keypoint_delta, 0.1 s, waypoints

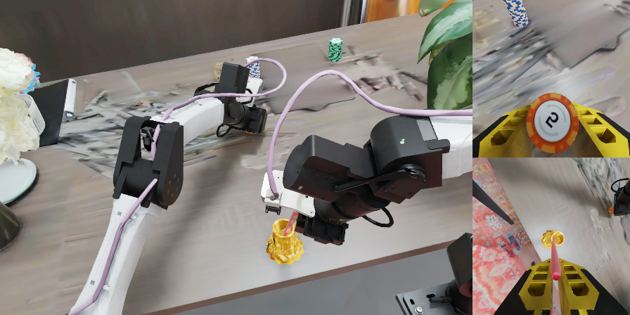R 57 537 391, -40 84 38, 25 -30 92, 4. L -24 668 814, 27 71 65, 92 0 -39, 39. Camera 701, -7 70 71, 100 9 0

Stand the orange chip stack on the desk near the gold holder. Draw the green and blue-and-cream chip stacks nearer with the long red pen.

R506492500499499500496502492 L498467495462502513534502482
